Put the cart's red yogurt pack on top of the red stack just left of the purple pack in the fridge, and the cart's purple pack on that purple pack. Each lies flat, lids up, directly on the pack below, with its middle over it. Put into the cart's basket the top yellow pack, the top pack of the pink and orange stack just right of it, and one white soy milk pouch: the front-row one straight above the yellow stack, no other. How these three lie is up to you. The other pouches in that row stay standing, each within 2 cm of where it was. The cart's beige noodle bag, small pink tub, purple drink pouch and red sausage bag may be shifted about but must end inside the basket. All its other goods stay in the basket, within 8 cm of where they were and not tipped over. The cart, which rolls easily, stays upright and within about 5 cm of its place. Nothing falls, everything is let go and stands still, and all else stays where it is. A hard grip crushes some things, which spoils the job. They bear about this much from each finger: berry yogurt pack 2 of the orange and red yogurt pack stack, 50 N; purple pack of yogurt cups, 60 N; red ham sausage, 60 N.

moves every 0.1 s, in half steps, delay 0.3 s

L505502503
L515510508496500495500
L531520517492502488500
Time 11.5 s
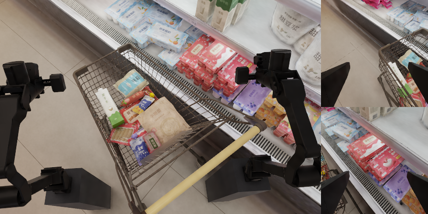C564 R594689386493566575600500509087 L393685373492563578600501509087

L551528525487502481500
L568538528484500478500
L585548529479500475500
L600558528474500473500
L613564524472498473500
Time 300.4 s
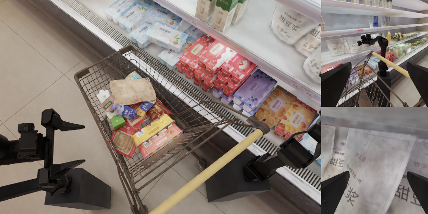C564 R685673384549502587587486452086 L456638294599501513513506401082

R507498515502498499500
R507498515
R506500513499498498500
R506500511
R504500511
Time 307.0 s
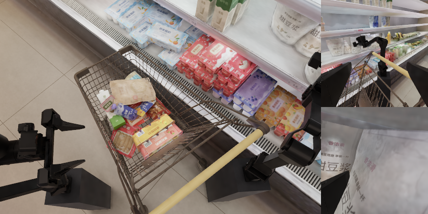C564 R681675390570498571570482431087 L456638294599501513513506401082

R504506505499482503500
R504506505499476503500
R503504503501484502500
R503504503501484502500
R504504505499482503500
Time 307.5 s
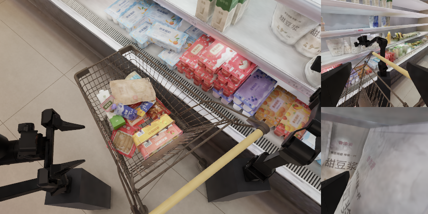C564 R682676391557500582581484443087 L456638294599501513513506401082

R504504505499478503500
R501504504499484503500
R503502501501492502500
hold
hold
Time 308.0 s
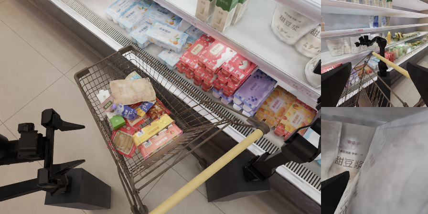C564 R683677392544501590589486457087 L456638294599501513513506401082

hold
hold
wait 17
R498502501500502500460
R498502501500500500460
R500498500500500500460
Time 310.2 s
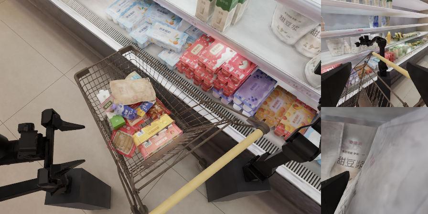C564 R683677392542501591590486459087 L456638294599501513513506401082

R503498497499502498460
R503496497499502498460
R504500499500500500460
R502498499500500500460
R500500500500500500460
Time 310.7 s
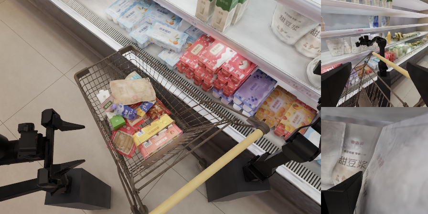C564 R682677393541501591591487460046 L456638294599501513513506401082

hold
hold
R500484500
R500468500
R494462487500504500490
R488462477501506497490
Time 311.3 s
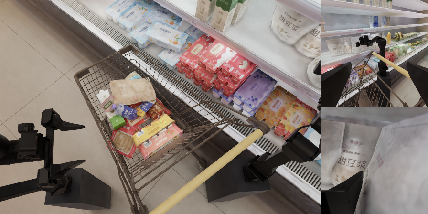C564 R683677393541502591591487460045 L456638294599501513513506401082

R482468472501506497490
R484476471501506497490
R480482473501506497490
R482482472501506497490
R487484481
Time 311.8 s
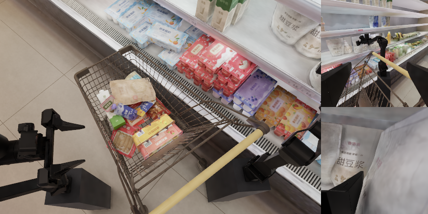C564 R682674388545506589589488456043 L456638294599501513513506401082

R487484481497502499490
R484484478496502499490
R480482473496504499490
R481484475496504501490
R486484484
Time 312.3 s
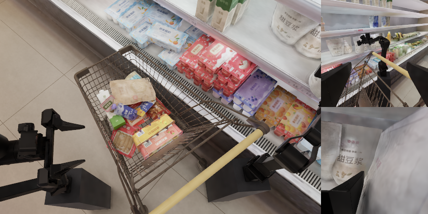C564 R679673383549509587587487452042 L456638294599501513513506401082

R487484481497502499490
R484486478496502499490
R483484474494504500490
R483486474494504500490
R487488481
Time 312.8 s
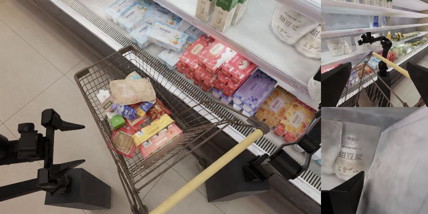C564 R675672377551514585586487450042 L456638294599501513513506401082

R488490483496502501490
R485488480494504502490
R483486474492504503490
R483486474492504501490
R488488483
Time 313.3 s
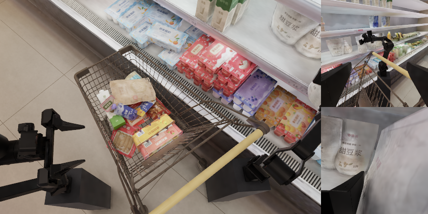C564 R672671371554520582584485448041 L456638294599501513513506401082

R486484484496502499490
R485486480492502503490
R483482474491504503490
R483480474492504501490
R487478481
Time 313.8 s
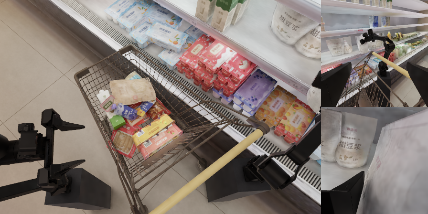C564 R669670366555528578583484447041 L456638294599501513513506401082

R488478483496500499490
R487478479492502501490
R482476477490502501490
R482478477490504501490
R488480483
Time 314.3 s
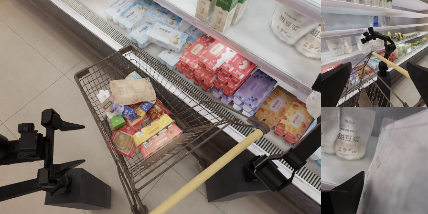C564 R666669360557537574582482446041 L456638294599501513513506401082

R489480485496500499490
R489482485494500502490
R486480484494502502490
R489482485496502499490
R489482487496500499490
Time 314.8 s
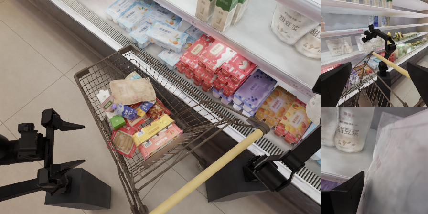C564 R663667355557545569581479446041 L456638294599501513513506401082

R489484487496500499490
R492484490
R495486491497500499490
R493484492
R491484492498500501490
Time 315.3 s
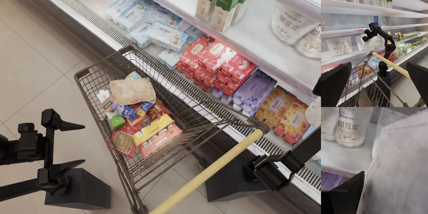C564 R661665351557550565581478446041 L456638294599501513513506401082

R494486494
R494486494499500498490
R494488494497502499490
R493486492
R496486493499500498490
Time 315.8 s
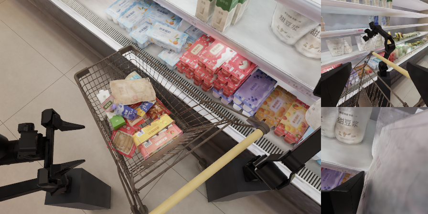C564 R660664348556554563581477446041 L456638294599501513513506401082

R496488493497500499490
R494486494
R494486494500500500490
R494488494498500501490
R494488494
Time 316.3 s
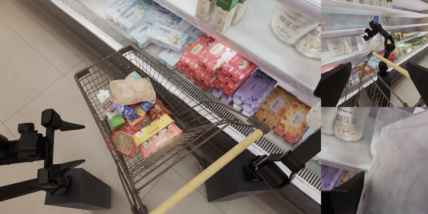C564 R658663346557556560581476446041 L456638294599501513513506401082

R497490497
R498490501
R498490501
R498492501
R498492501
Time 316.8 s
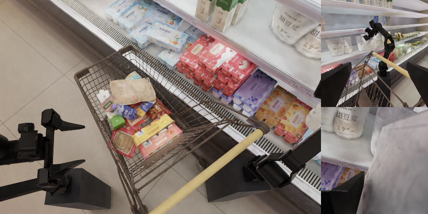C564 R658662345556558559581476446041 L456638294599501513513506401082

R499492503
R498494501
hold
hold
hold
hold
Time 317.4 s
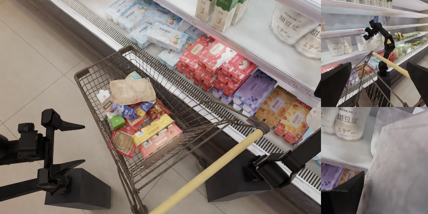C564 R657661345557557560581476447041 L456638294599501513513506401082

R496500508500498500490
R483502527501490504490
R463506554503480508490
R445508575505472509490
R424510588506464511490
R406508592504460513490
R391512591502458514490
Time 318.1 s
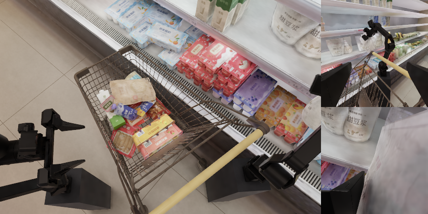C564 R652662352549558565586478454041 L456638294599501513513506401082

R383512581502460514490
R385512565502462514490
R397508551500468513490
R418508533499476509490
R447504519500484506490
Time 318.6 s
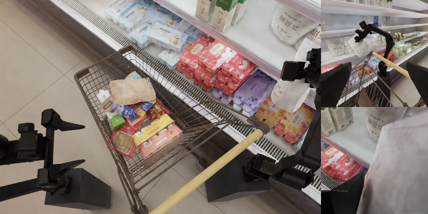C564 R627665374518559579598489486041 L456638294599501513513506401082

R479500507501494502490
R498500501
hold
hold
hold
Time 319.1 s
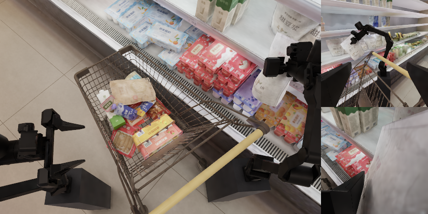C564 R613666380502560580600495501041 L456638294599501513513506401082

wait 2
R494498502500498500490
R480496509503492501490
R457492516507486502490
R434490524509478501490
R411486525511470501490
R392482523513464502490
R369478518515460506490
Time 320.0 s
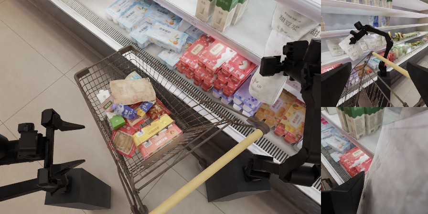C564 R607665382497558582600495507041 L456638294599501513513506401082

R351476507517456507490
R337472491517450507490
R327470473518446509490
R321468454519444513490
R319466431518444515490
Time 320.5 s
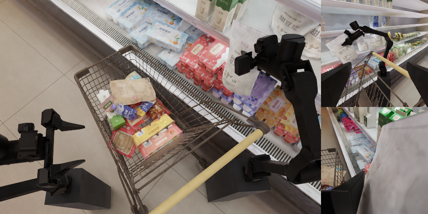C564 R576660387467547582592495539040 L456638294599501513513506401082

R322466407516442516490
R330466386514442516490
R342466367514442518490
R358464351511442520490
R380466342509444520490
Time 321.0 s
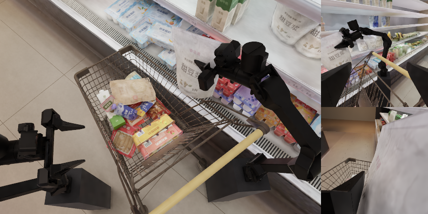C564 R531653371426530561563496578040 L456638294599501513513506401082

R403466340506448519490
R423470342506452517490
R442470349504456518490
R459474362503460516490
R473478380502466514490
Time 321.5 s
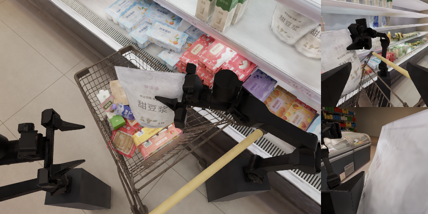C564 R498645333403512520520496598040 L456638294599501513513506401082

R485482404501474510490
R492486431501480508490
R498490461499488504490
R499494485
R501496496
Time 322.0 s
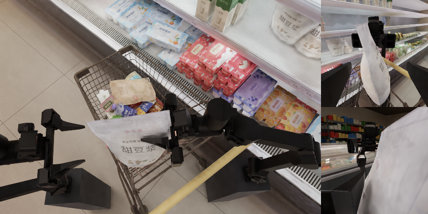C564 R489640302401501490490494599040 L456638294599501513513506401082

R503496501
R502496499
hold
R500496500
R501496502
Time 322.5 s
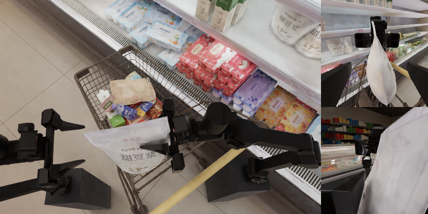C564 R488640298401500486486495599039 L456638294599501513513506401082

hold
hold
hold
hold
hold
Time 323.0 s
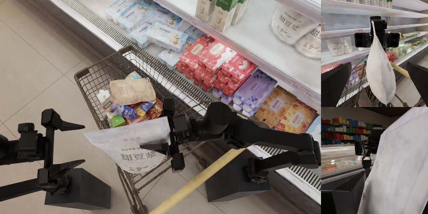C564 R489640299401500486486495599039 L456638294599501513513506401082

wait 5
L510502499503498497500
L523506499504496492500
L530510501504496492500
L528510503502494493500
L527510499502496493500
L523508501503496495500
L527506504
L528502503501498497500
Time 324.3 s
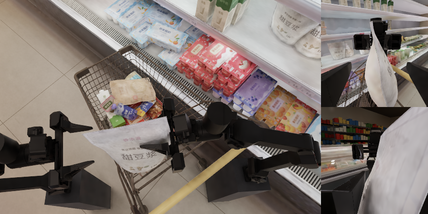C564 R489640299401500486486495599039 L461640294599495516516507402082

L530504503
L527502504501498497500
L525500504
L523502505
L518502503
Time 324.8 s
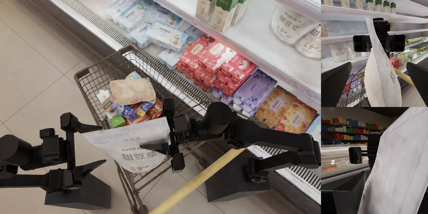C564 R489640299401500486486495599038 L468641295598492518519508402082

L516502503
L516500503
L518500503
L515498501
L513498502
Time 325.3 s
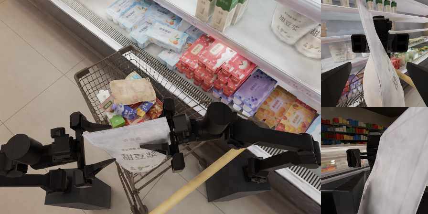C564 R489640299401500486486495599038 L474642296598493519519508402082

L511498501
L509500501
L509500501
L511500501
L511500503
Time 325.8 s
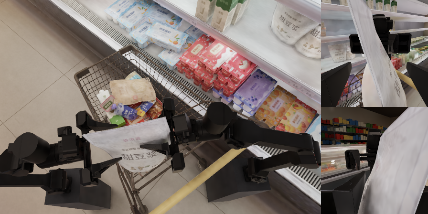C564 R489640299401500486486495599038 L477642296598493518519508402082

L511498501
L509498501
L509498501
L509500503
L509498503
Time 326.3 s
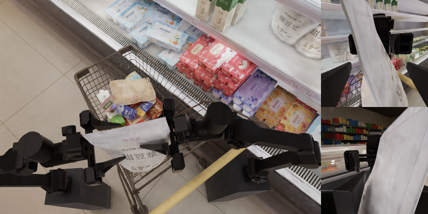C564 R489640299401500486486495599038 L479642297598493518519508402082

L511498501
L506500500500500500460
L502502499500500500460
L500502500500500500460
L501500502500498500460
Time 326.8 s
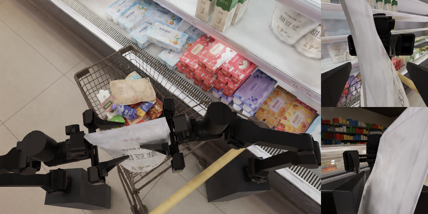C564 R489640299401500486486495599038 L481641297598493519519508402075

L500500500500500500460
L499500498500500500461
L501500502500500500461
L500500500500500500462
hold
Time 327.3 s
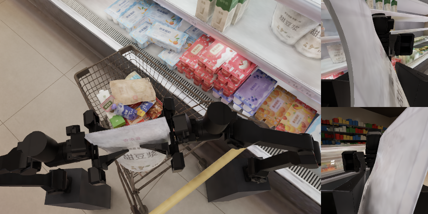C564 R488640299401500486486495599038 L482641297598493518519508402039

hold
hold
hold
hold
hold
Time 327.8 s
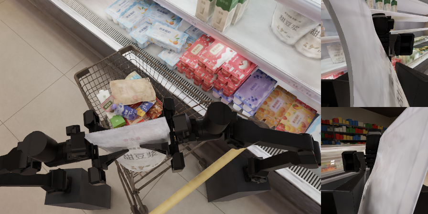C564 R489640299401500486486495599038 L482641297598493518519508402039

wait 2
R497508499499500498540
R496516501499500496540
R509510501499500496540
R516514503500500494523 L498492501
R520514504500500494500 L494484500502500493490
R523510505 L495488497
R523512505 L499496498
